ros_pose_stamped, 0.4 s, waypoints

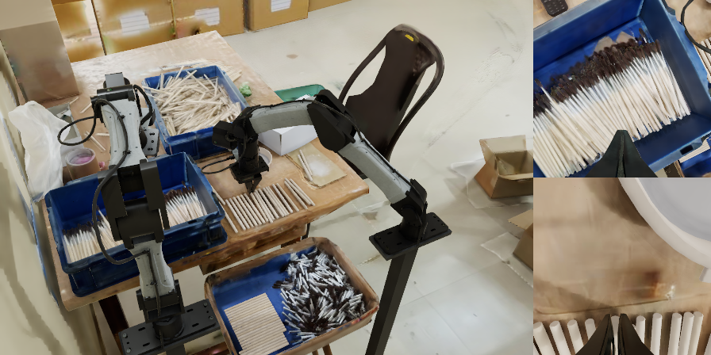R 363 -21 18, -1 -1 -100, -2 -100 1, 7. L 314 268 271, 36 -17 -91, -43 -90 0, 0. Camera -587 363 981, 68 -31 -67, -42 -91 0
right_pose: {position: {x: 0.3630, y: -0.0209, z: 0.0184}, orientation: {x: 1.000, y: -0.009, z: -0.004, w: 0.003}}
right_gripper: {position: 0.0068}
left_pose: {position: {x: 0.3142, y: 0.2681, z: 0.2713}, orientation: {x: 0.955, y: -0.214, z: 0.201, w: 0.045}}
left_gripper: {position: 0.0000}

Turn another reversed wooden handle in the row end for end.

right_pose: {position: {x: 0.3578, y: -0.0249, z: 0.0033}, orientation: {x: 1.000, y: -0.009, z: -0.019, w: 0.014}}
right_gripper: {position: 0.0204}
left_pose: {position: {x: 0.3143, y: 0.2679, z: 0.2710}, orientation: {x: 0.955, y: -0.211, z: 0.201, w: 0.047}}
